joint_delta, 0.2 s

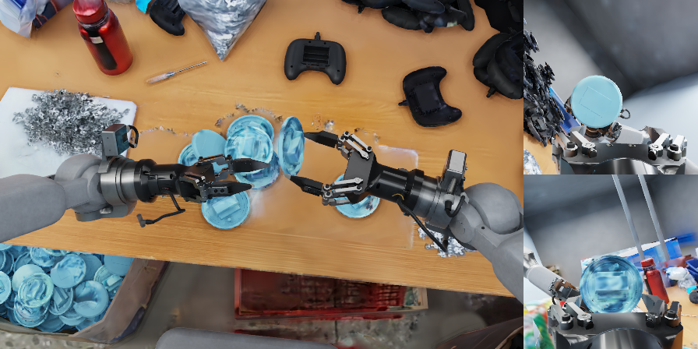R joints -138 -21 79 106 101 16 -46, 443 -53 231, 21 98 0, 92 -20 -32, 85. L joints 150 35 -82 -101 -128 -5 66, 402 1 239, 5 -95 30, -64 20 74, 87. Camera 113 -35 1142, 31 3 -95, 11 -99 0

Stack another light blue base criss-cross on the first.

R555552480528442403538494 L489528497541555483522501
